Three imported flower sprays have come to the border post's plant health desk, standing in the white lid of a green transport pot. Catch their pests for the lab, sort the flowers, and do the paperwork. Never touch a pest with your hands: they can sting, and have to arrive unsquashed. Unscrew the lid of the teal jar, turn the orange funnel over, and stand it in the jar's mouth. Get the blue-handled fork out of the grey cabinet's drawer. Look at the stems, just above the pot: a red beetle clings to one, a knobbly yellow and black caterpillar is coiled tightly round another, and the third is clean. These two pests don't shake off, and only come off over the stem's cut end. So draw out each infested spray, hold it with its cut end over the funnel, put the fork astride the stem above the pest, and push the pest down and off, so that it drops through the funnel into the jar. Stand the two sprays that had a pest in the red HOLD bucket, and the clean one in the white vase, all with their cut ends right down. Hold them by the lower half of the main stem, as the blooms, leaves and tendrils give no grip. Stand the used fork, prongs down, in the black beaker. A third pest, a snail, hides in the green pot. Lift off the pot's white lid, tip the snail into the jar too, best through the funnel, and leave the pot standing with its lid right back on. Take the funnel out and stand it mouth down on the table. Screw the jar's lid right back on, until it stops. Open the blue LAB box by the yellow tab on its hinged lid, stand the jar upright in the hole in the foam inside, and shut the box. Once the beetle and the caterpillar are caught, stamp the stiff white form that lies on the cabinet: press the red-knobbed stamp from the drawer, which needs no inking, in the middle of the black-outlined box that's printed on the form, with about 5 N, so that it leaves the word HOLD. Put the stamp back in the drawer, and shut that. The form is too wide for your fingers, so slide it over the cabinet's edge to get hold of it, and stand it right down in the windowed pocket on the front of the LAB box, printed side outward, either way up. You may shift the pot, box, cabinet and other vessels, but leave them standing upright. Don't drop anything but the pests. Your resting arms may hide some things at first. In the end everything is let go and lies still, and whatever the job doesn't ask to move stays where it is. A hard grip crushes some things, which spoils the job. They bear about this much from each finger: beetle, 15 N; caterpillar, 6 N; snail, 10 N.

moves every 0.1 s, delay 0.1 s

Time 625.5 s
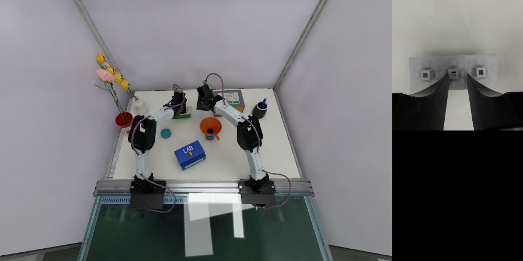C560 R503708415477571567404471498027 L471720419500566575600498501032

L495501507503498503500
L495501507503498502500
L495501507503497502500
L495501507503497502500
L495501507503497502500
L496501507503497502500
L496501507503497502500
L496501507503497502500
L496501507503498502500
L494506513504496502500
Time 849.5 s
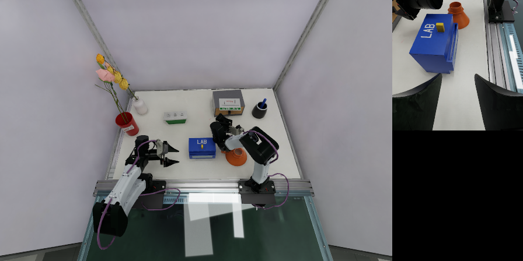C560 R539713397539519590491403524040 L474706326597521512512502401059

R511501518504505506500
R500501507502501503500
R495505501
R497500499502500502500
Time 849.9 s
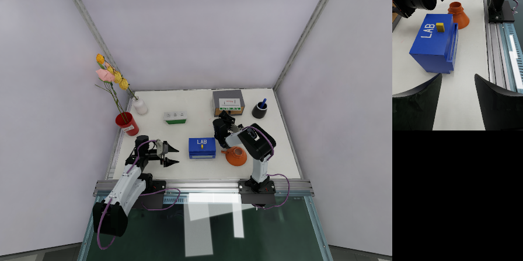C560 R544712403545516588499402519040 L474706326597521512512502401059

R498493498504501503500
R498494497503501502500
R498497497
R499499497
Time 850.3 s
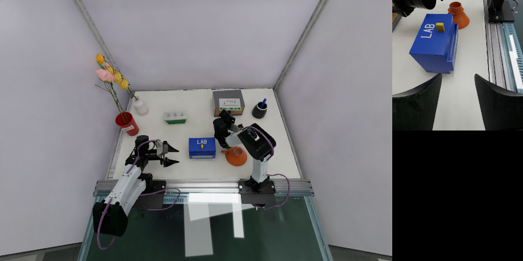C560 R544710403544515588501401516040 L474706326597521512512502401059

R499500496
R499500496
R499500496
R499500496
R499500497
R500500497
R500501497
R501501497
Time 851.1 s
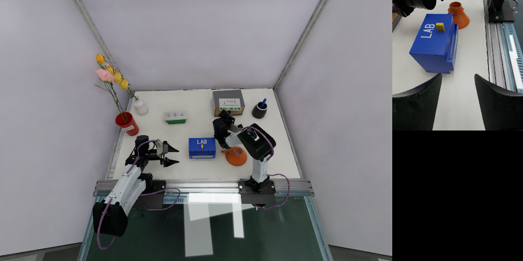C560 R543710403544514589501401515040 L474706326597521512512502401059

R501501497
R501501497
R504509502497500498500
R508517507495498497500
R510517512495498497500
R510518516496498497500
R509518518496498497500
R506516519496497497500
R504513520496496497500
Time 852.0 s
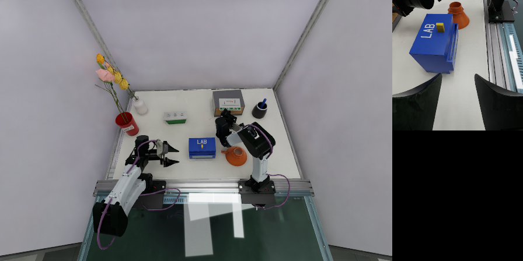C560 R547712406545515588502401516040 L474706326597521512512502401059

R504511520497497497500
R502512516497497497500
R499513510496497497500
R498512505496497497500
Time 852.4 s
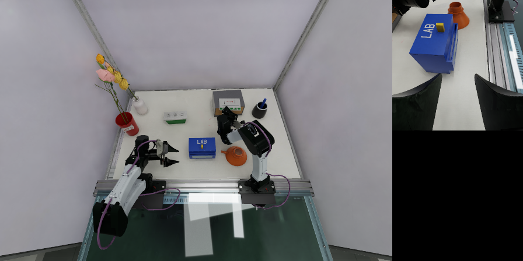C560 R549712411544515588502401516040 L474706326597521512512502401059

R498511504496497497500
R499509503496498497487
R500506503495498496487
R500505503495498496479
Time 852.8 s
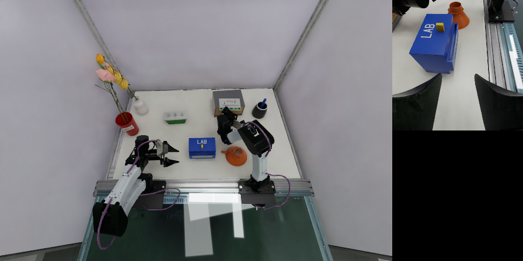C560 R549713411544515589502401516032 L474706326597521512512502401059

R500503503495498496487
R500502503496498497491
R500500503496498497500
R500501503496498497484
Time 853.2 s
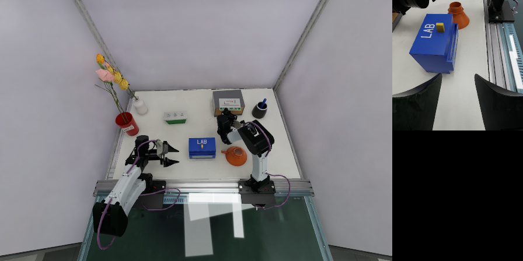C560 R549713411544516588501402518016 L474706326597521512512502401059

R500501503497498497484
R500503502496498497491
R501512500494498495500
R501513500493498495500
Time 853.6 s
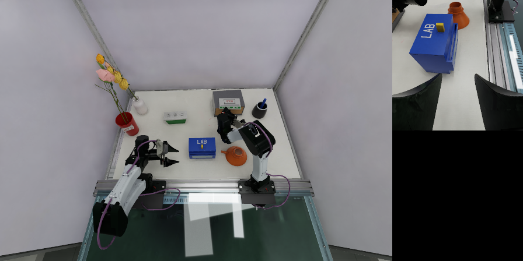C560 R548710412544515589503401515004 L474706326597521512512502401059

R501513500493498495500
R501513500493498495497
R501513500493498495497
R501506497494499495497
R501499494494501494497
R502491493495501496497
R502488493496501497497
R503493495497502498498
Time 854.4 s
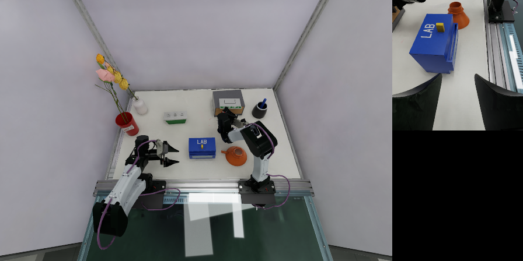C560 R549708411544516588501401517003 L474706326597521512512502401059

R502495497
R501497498
R501497499
R501491501503501500498
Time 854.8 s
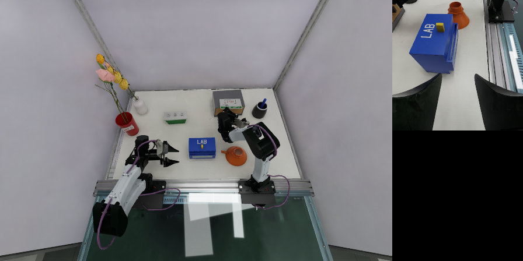C560 R549707410544517588500402519003 L474706326597521512512502401059

R502486503505500501498
R502486503505500501498
R501487503505500501498
R499487502505499502498
R499487502505500503498
